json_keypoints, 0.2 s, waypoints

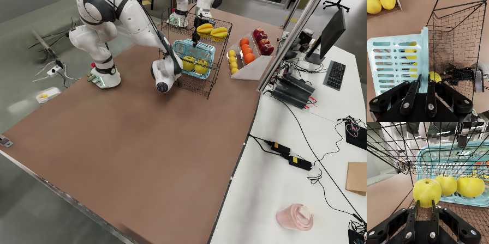R 356 -243 77, -29 88 -37, 95 31 -2, 38. L 437 -94 230, 1 -25 -97, 6 -97 25, 22. Camera 862 -1146 877, -22 53 -82, 88 47 7
{"right": {"points": [391.2, -349.6, 120.9, 328.9, -252.3, 77.6, 383.7, -234.7, 76.5]}, "left": {"points": [435.9, -63.9, 346.6, 438.2, -114.3, 235.7, 435.8, -73.5, 225.2]}}

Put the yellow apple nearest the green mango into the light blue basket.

{"right": {"points": [398.8, -314.5, 104.7, 342.7, -212.4, 65.4, 394.7, -198.0, 65.5]}, "left": {"points": [439.5, -61.2, 334.4, 442.6, -99.5, 220.3, 440.9, -80.2, 215.5]}}
